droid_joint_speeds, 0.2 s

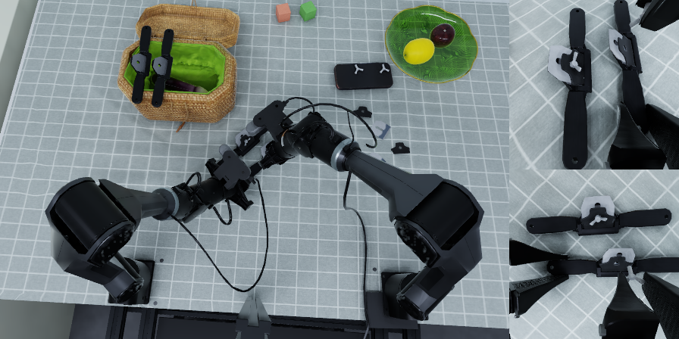R joints 42 110 -73 -1 42 0, 307 -12 63, 23 18 -96, 68 -73 3, 22. L joints -41 99 -23 5 -26 -2, 249 64 14, 48 -50 -72, -72 -69 0, 24. Camera -4 32 878, 30 1 -95, 5 -100 0

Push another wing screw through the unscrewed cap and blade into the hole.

[0.02, 0.09, -0.07, -0.03, -0.03, 0.05, 0.83, 0.00, 0.00, 0.00, 0.00, 0.00, 0.00, 1.00]
